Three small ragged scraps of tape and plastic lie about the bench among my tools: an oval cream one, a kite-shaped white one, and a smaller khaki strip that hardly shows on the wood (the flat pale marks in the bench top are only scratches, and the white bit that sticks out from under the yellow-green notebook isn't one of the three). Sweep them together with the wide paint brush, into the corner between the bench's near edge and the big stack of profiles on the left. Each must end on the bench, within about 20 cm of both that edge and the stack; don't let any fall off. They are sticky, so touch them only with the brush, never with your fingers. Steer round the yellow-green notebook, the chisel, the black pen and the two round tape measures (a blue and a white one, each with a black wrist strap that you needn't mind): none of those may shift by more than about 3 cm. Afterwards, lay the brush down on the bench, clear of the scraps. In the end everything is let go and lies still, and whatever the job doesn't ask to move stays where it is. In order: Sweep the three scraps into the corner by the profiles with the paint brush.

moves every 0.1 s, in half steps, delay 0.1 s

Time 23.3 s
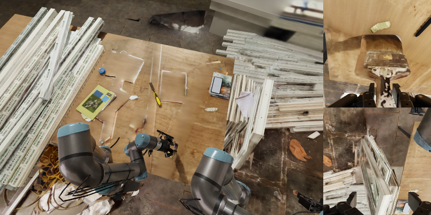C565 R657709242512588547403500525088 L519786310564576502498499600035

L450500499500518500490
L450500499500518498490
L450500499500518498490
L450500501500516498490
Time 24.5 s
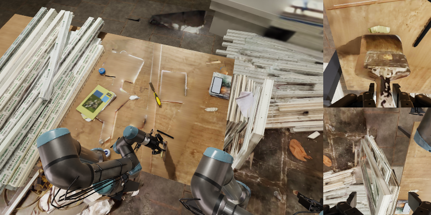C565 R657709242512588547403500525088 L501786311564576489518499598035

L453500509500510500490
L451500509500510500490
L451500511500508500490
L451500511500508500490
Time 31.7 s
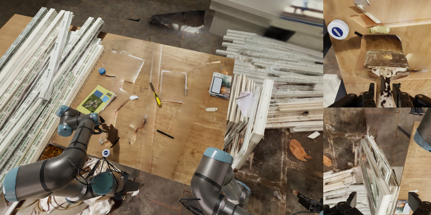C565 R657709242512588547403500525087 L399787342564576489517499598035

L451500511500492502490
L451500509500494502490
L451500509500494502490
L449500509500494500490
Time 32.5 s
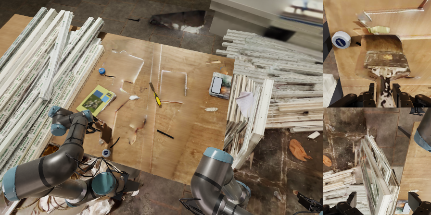C565 R657709242512588547403500525087 L387787344565576493511500599035

L450500507500494500490
L450500507
L448500505500494500490
L448500505
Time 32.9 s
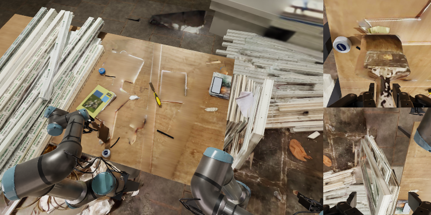C565 R657709242512588547403500525087 L382787345565576495509499600035

L448500505
L448500505500494500490
L450502505
L450502505
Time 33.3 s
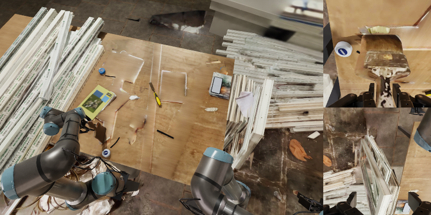C565 R657709242512588547403500525087 L376787345565576496507499600035

L450502505
L448502505
L448500505
L448500503
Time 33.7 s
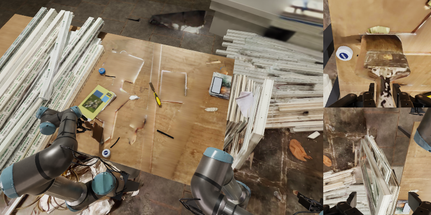C565 R657709242512588547403500525087 L370787346565576497505499600035

L448500503
L448500503500498500490
L450502503
L450502503
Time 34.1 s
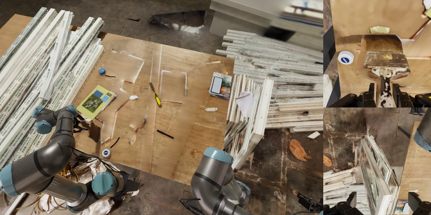C565 R657709242512588547403500525087 L364787346565576497505499600035

L450502503
L448502503500502502490
L448500503
L448500503
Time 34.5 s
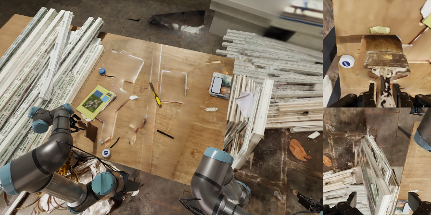C565 R657709242512588547403500525087 L358787346565576498505499600035

L448500503500504500490
L448502503
L450502503
L450502503
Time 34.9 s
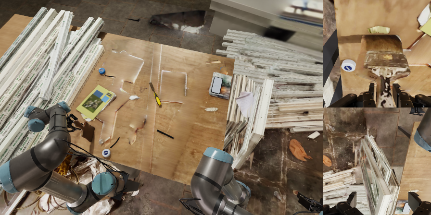C565 R657709242512588547403500525087 L352787346565576497506499600035

L450502503500504500490
L448502503
L448500505
L448500505500504500490
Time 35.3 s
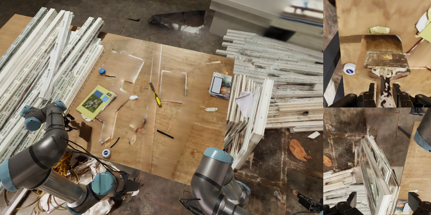C565 R657709242512588547403500525087 L346787347565576496507499600035

L448500505
L448502505
L450502505500504500490
L450502505
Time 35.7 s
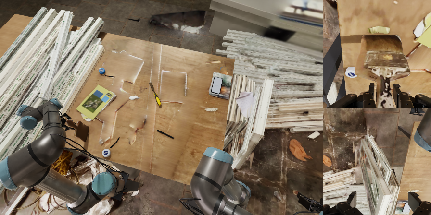C565 R657709242512588547403500525087 L340787347565576495508499600035

L450502505
L448502505500504500490
L448502505
L448502505
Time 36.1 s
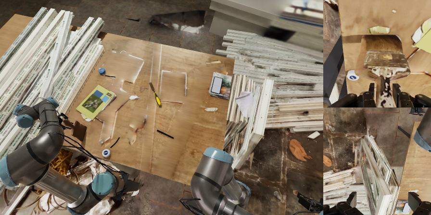C565 R657709242512588547403500525087 L334787348565576494510499600035

L448500505
L448500505500502502490
L450500505
L450502505
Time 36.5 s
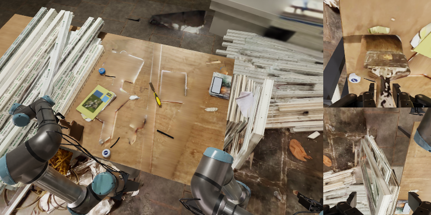C565 R657709242512588547403500525087 L328787348565576494511499599035

L450502505500502500490
L448502507
L448502507
L448502507
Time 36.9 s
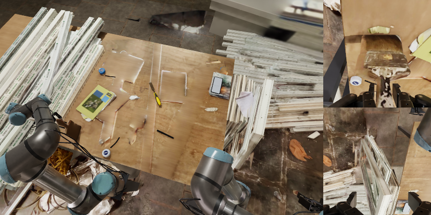C565 R657709242512588547403500525087 L323787349565576493511499599035

L448502507500502500490
L448502505
L450502505
L450502505
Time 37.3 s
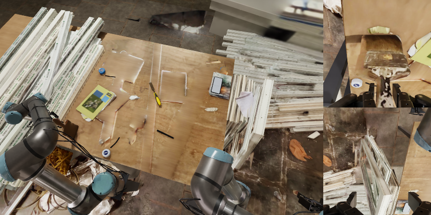C565 R657709242512588547403500525087 L317788350565576493512499599035

L450502507
L448502507
L448502507
L448502507
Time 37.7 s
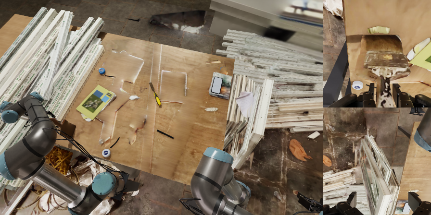C565 R657709242512588547403500525087 L311788350565576493512499599035

L448502507
L448502507
L450502507
L450502507
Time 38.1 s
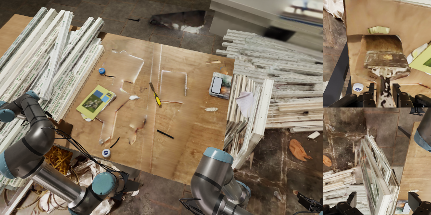C565 R657709242512588547403500525087 L305788351565576493512499599035

L450502507
L448502505
L448502505
L448502505
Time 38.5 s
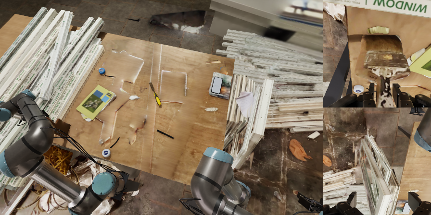C565 R657709242512588547403500525087 L299788352565576493512499599035

L448502507
L454502507
L470494505
L486486501
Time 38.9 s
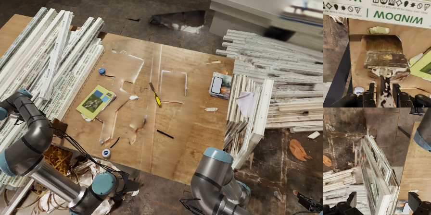C565 R657709242512588547403500525087 L293788353565576493512499599035

L506446499
L520410496
L528368495
L534334497
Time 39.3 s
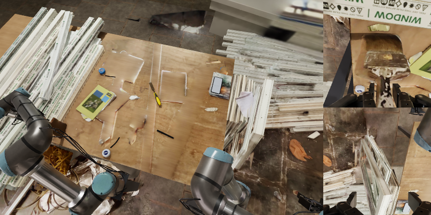C565 R657709242512588547403500525087 L293783352565576492512499599035

L540318496
L532354497
L534350497
L540346496
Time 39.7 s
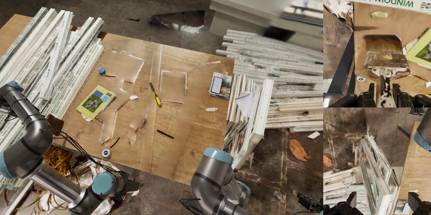C565 R657709242512588547403500525087 L297764352565576492512499599035

L546332495
L538364496
L528404497
L518442498
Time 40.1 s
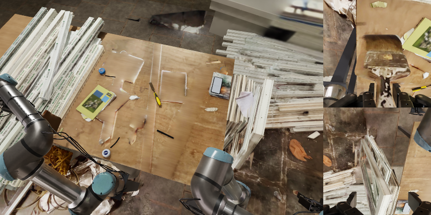C565 R657709242512588547403500525087 L302746351565576492512499599035

L510470501
L504484502
L502490502
L500494502
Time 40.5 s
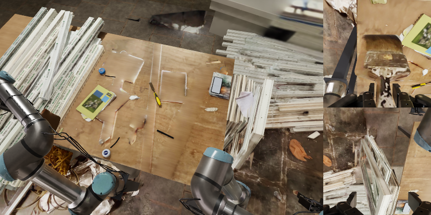C565 R657709242512588547403500525087 L303741351565576492512499599035

hold
hold
hold
hold
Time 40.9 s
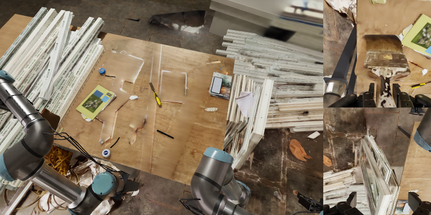C565 R657709242512588547403500525087 L303741351565576493512499599035

hold
L500504502
L503508510498500502490
L506514519496498504490
L510524535493496509490
L513532549491494513490
L519538564490490517490
